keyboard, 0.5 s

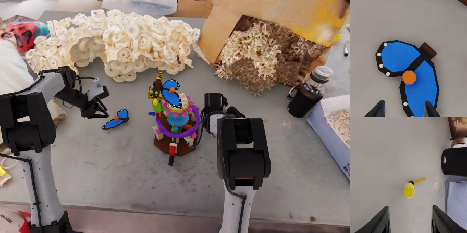R 255 707 520, 73 53 43, 55 -83 8, 40. L -287 698 554, 61 78 12, 38 -16 -91, 37. Camera 761, 0 80 61, 100 0 0

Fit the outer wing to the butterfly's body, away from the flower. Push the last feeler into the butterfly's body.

-
